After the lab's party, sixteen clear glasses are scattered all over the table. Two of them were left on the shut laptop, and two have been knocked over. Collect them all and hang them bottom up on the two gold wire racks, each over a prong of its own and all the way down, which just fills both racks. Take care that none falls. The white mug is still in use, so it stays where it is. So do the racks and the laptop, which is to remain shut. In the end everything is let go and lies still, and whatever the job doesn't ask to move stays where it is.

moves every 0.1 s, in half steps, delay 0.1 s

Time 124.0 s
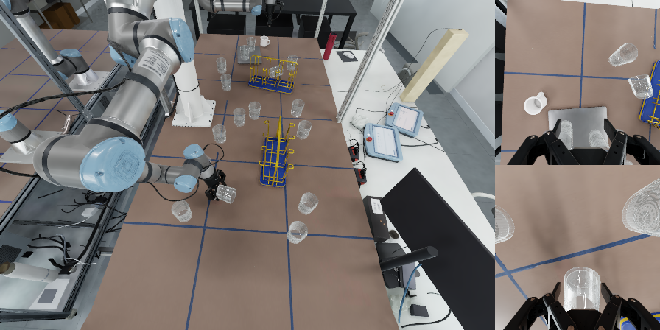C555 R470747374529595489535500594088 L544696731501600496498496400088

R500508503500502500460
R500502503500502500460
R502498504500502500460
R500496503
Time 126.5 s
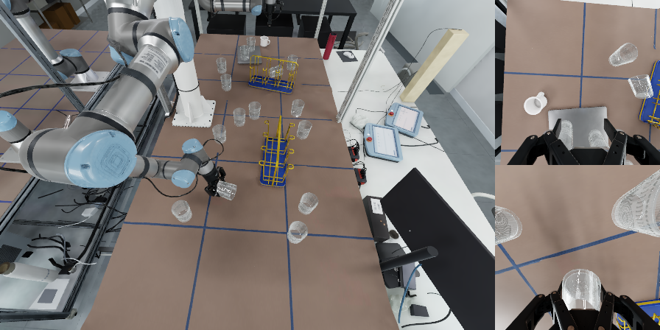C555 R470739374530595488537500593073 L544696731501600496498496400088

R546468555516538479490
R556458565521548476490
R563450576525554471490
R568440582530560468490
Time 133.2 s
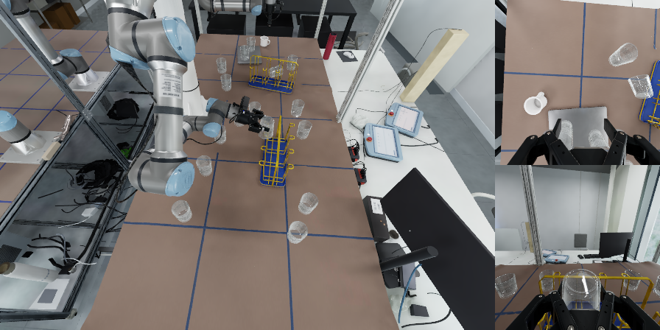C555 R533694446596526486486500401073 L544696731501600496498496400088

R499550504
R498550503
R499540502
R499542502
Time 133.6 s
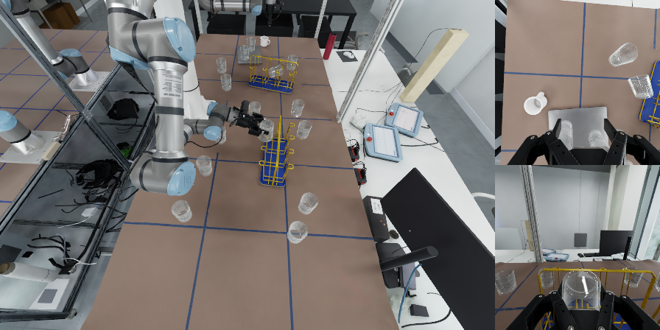C555 R533700446596526486486500401073 L544696731501600496498496400088

R499542502
R500544503
R499548504
R499548504
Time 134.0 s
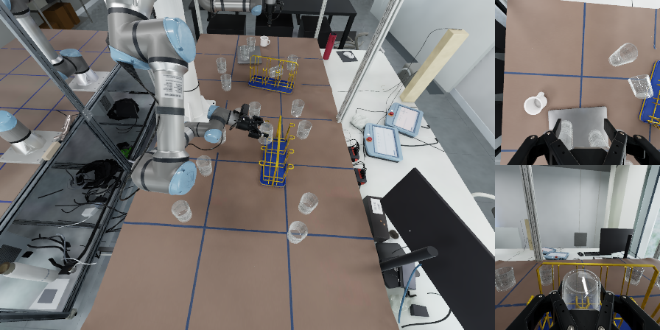C555 R533705446596526486486500401073 L544696731501600496498496400088

R498550503
R498550503
R498540503
R499530502
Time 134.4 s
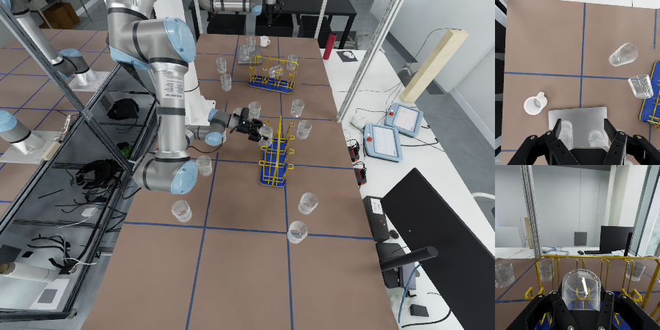C555 R533710446596526486486500401073 L544696731501600496498496400088

R499522502
R500514503
R499508504
R499506504500500500514
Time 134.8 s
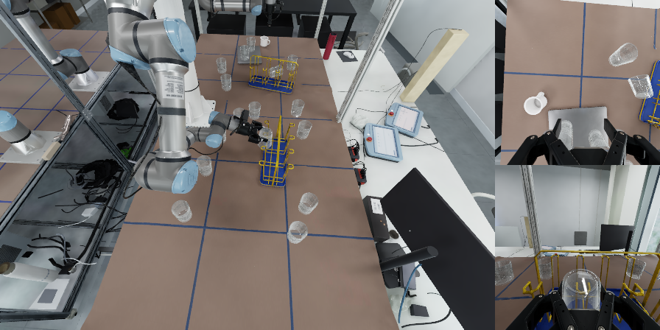C555 R533713446596526486486500401073 L544696731501600496498496400088

R498504503500500500509
R492492504500500500509
R485482503500500500509
R479472504500500500508
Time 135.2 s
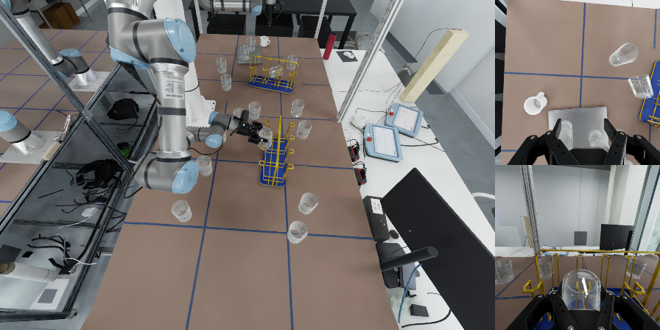C555 R532714447596526486486500401078 L544696731501600496498496400088

R475464503
R474462505
R472460504
R471458505
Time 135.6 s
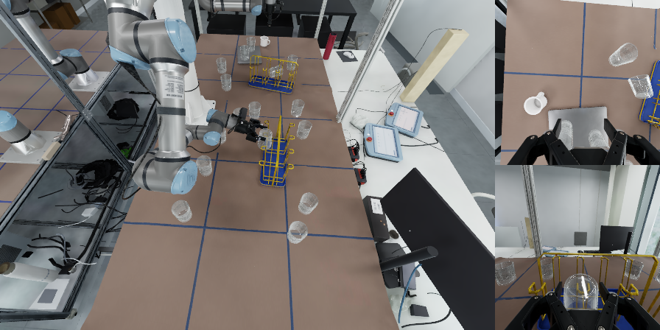C555 R530711447596526486486500401081 L544696731501600496498496400088

R471458505
R471458505
R472458504
R478468503
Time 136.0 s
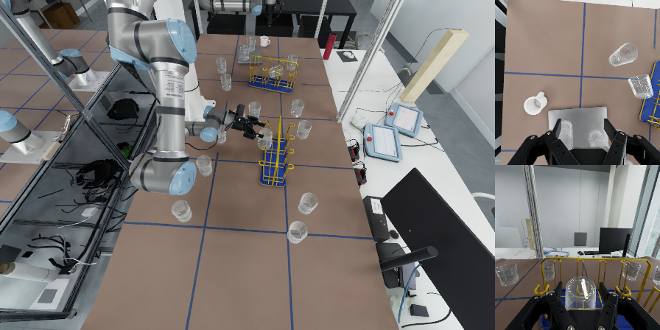C555 R527706448596526486486500401081 L544696731501600496498496400088

R486478502
R492486501
R494492501
R497496500
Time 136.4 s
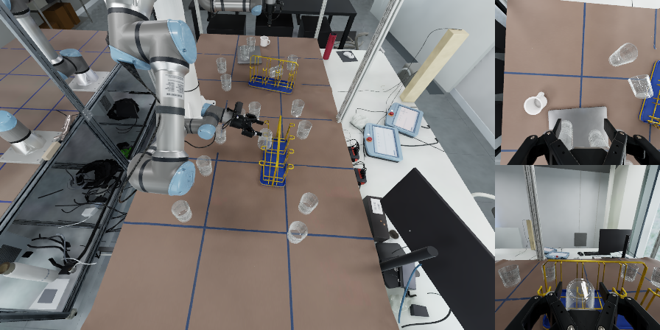C555 R525702448596526486486500401081 L544696731501600496498496400088

hold
hold
L502500491497500500500
L508498466493504502500
L517494425484508505500
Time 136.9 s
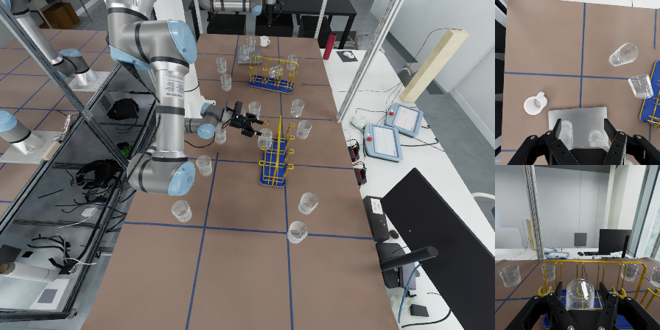C555 R524701448596526486486500401081 L544696731501600496498496400088

L527490372472512507500
L536480318460518510500
L542468265447522513500
L543454218438524515500
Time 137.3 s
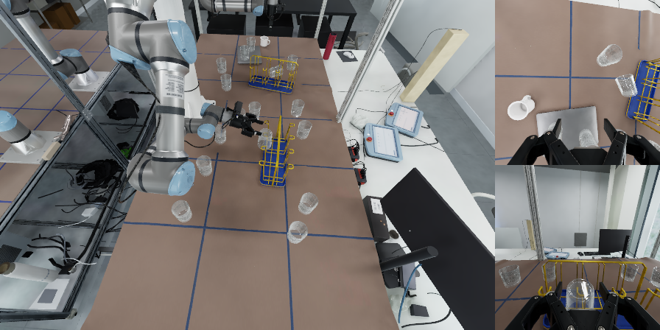C555 R524701448596526486486500401081 L547696718498599486494486401088

L534458269449520514500
L532444242443520515500
L525424214437522517500
L519436268447518513500
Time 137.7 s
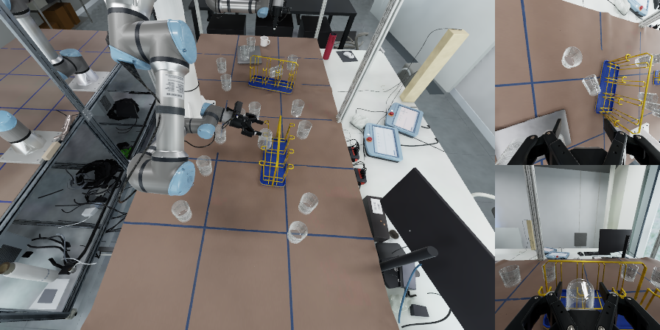C555 R524701448596526486486500401081 L551690688490593464487463408088

L516414233438520515500
L509432300453514512500
L507408261443516515500
L504380226434516517500
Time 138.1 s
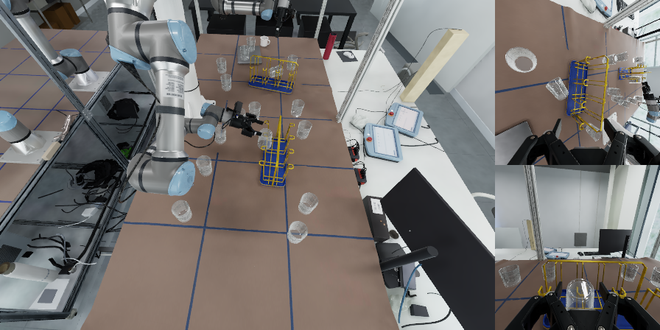C555 R524702448596526486486500401081 L553683661483583446483444419088

L501398272445514516500
L499372242435514519500
L498400309452510513500
L494376284443510515500
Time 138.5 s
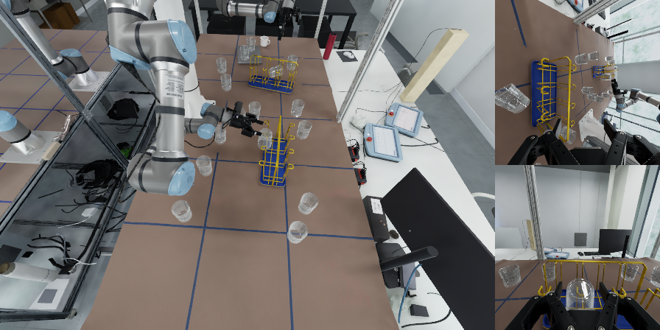C555 R524702448596526486486500401081 L554671632474566430483425436088

L493354266437510517500
L495378310448508515500
L493358296442508516500
L492348297441506518500
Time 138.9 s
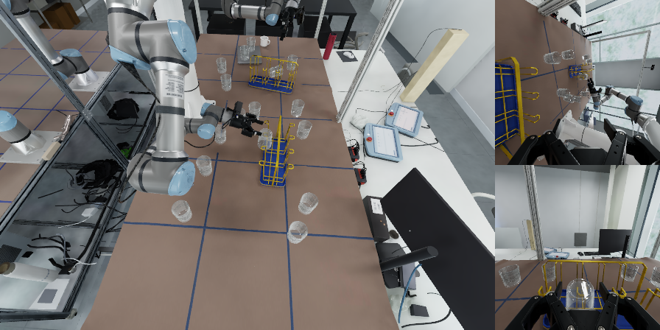C555 R524702448596526486486500401081 L553654603466543416487410459088

L493338296439504521500
L493372341452504516500
L495376355455502516500
L497388376459502514500
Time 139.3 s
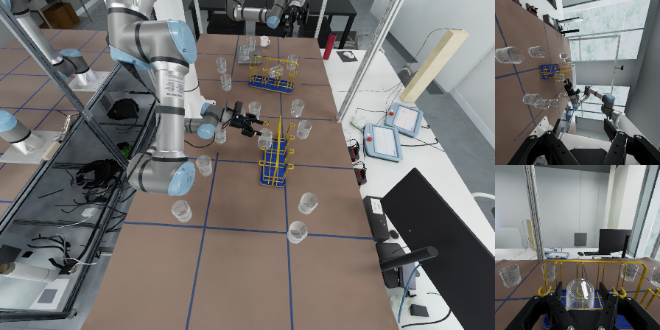C555 R524702448596526486486500401081 L552636580462520410493402481088

L496400394465500513500
L498420418471500511500
L498446443480500507500
L498468466488500503500
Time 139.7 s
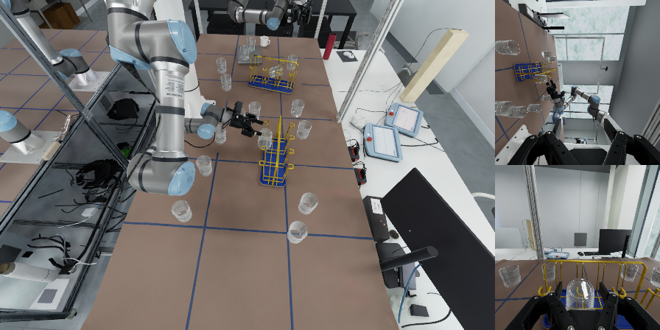C555 R524702448596526486486500401081 L552625568461504408499400496088

L499482482493500502500
L500492490
L499496494
L500498497
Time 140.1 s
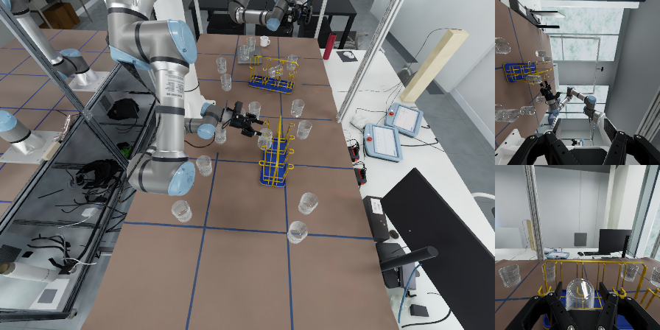C555 R524702448596526486486500401081 L552622565461500408500400500088

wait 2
R505500504502502501500
R519498512504506505500
R540494523509510512500
R565486537513518520500
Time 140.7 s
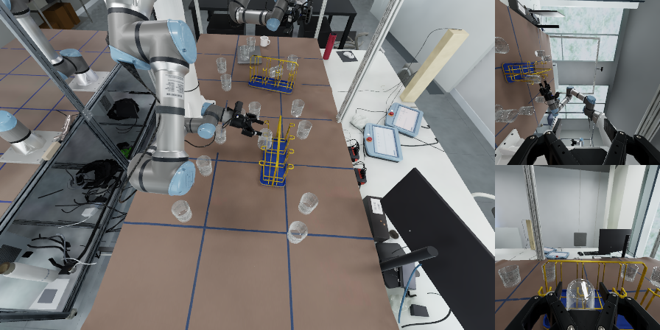C555 R524702448595526486485500401081 L552621564461500408500400500088

R589472548518524526500
R606454556524532531500
R618428560530536536500
R619398558535542540500
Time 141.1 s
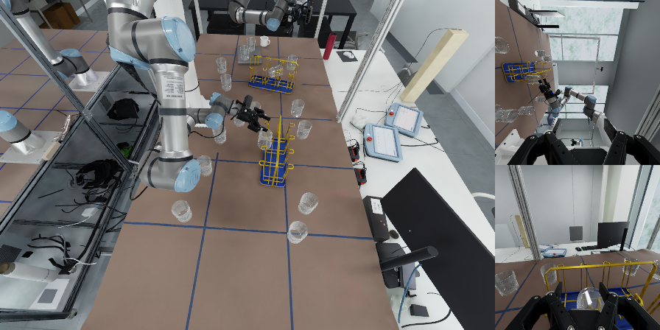C555 R534699454591537479476505403081 L552622564461500408500400500088

R613368554541544542500
R599340548544546541500
R580320541548546539500
R557308534548544537500
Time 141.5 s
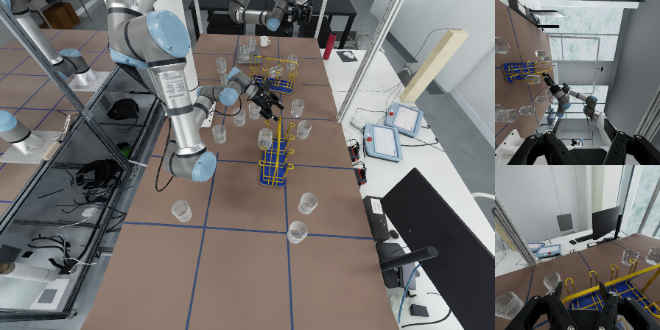C555 R548686460578555471457514411081 L551622564461500408500400500088

R535308530546542532500
R516320525542536527500
R503344520536530522500
R496380515528522516500
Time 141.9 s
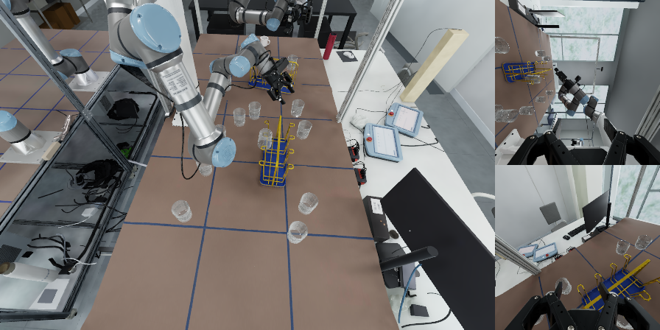C555 R554666464565570470442521422081 L551622564461500408500400500088

R496420509518514509500
R496454505511508506500
R498476503506504502500
R499488502
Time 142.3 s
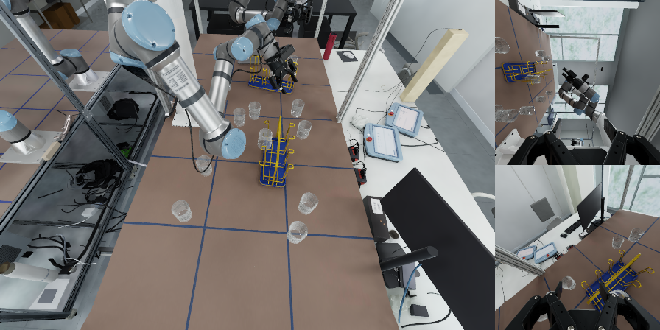C555 R554652465558577473434526430081 L551622564461500408500400500088

R499494502
hold
hold
R505506504502502501500
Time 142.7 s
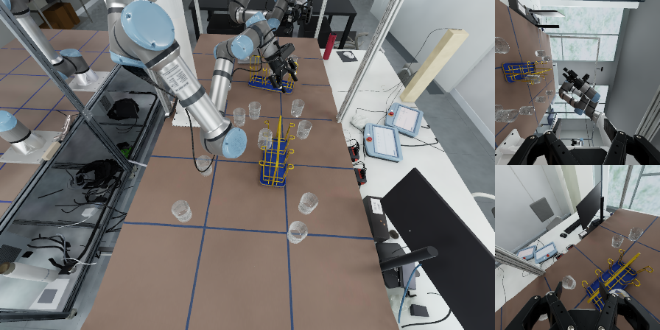C555 R554651466558577473433526430081 L551622564461500408500400500088

R516526515506506505500
R533558533514512508500
R551594552522520514500
R570632566530530520500
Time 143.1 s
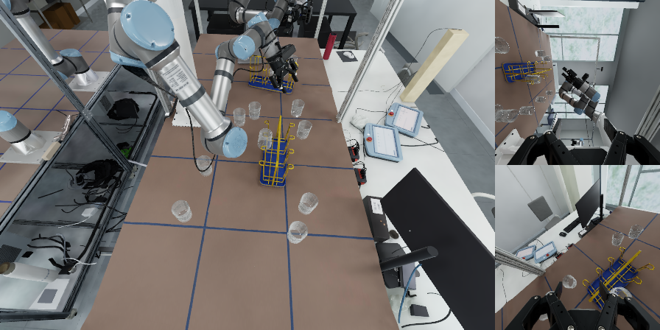C555 R555654467556579474431527433081 L552622564461500408500400500088

R584664577536538525500
R595692580542546530500
R597712577544552534500
R596724569546558535500
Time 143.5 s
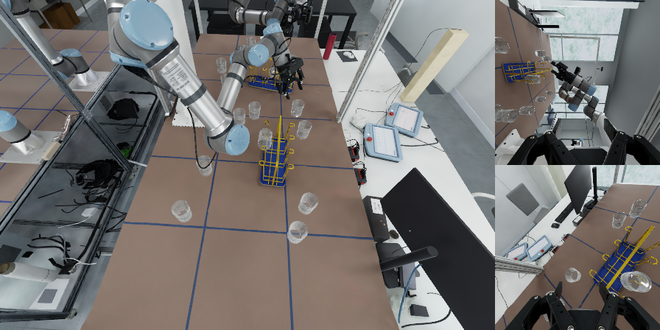C555 R564672476545587479420528448081 L552622564461500408500400500088

R591726555546560538500
R582720540544562538500
R569708525541562539500
R556688513535558537500
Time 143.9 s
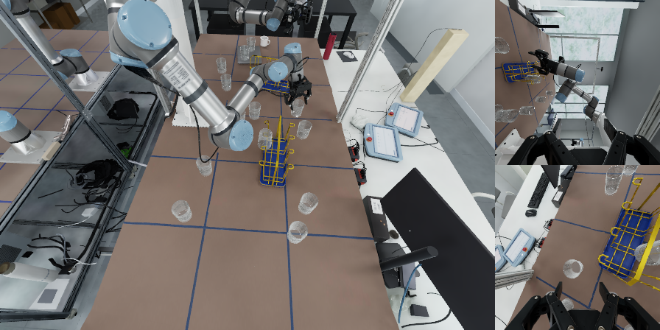C555 R574695483529595487407524471081 L552622564461500408500400500088

R543662503529552535500
R531632496524542528500
R520596493517532521500
R512562494510520513500
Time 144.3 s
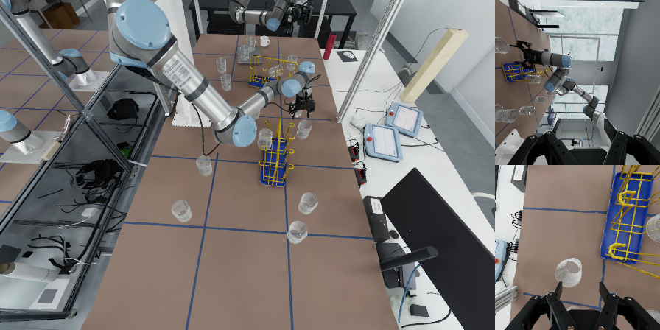C555 R581717485512599496401512496081 L552622564461500408500400500088

R506536495507512508500
R502520497502506504500
R502510497
R501506498
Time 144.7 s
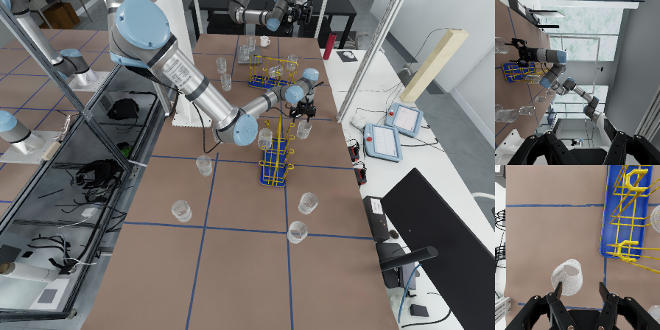C555 R582724484506600500400506505081 L552622564461500408500400500088

R501504498
hold
hold
hold
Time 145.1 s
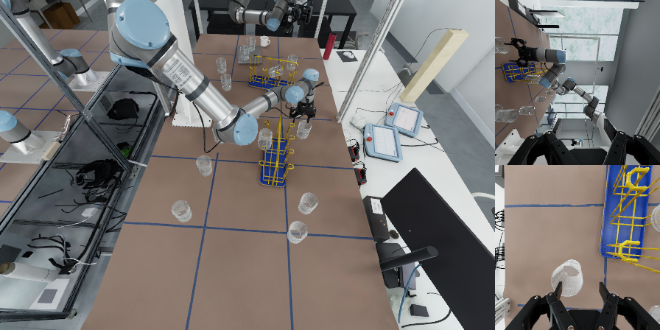C555 R583724484506600499400506505081 L552622564461500408500400500088

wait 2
R500512500500500500460
R499524502500500500460
R497536500500500500460
R496544502
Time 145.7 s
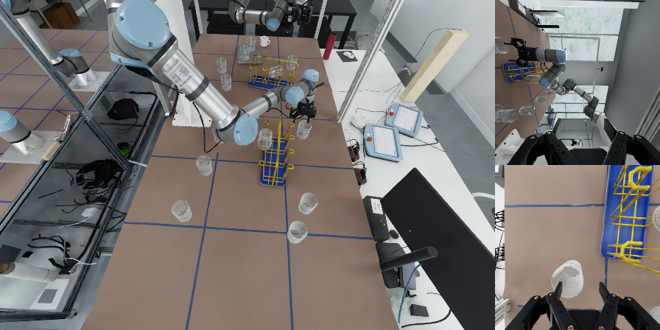C555 R583725484506600499400506505075 L552622564461500408500400500088

R496546502500500500463
R496546502500500500477
R496540499500500500489
R496530499500500500460
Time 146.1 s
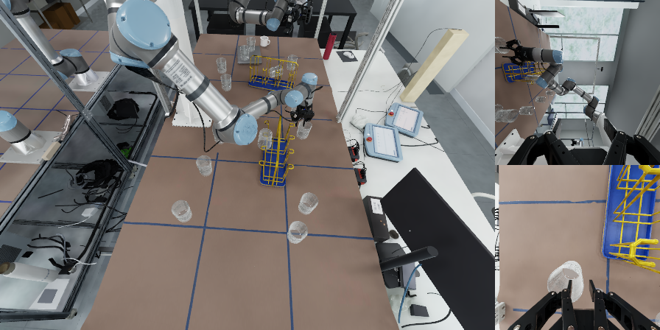C555 R583730484506600500400506505037 L552622564461500408500400500088

R496518499500500500467
R496512499499500502470
R497506498499500502470
R497492498499500502483
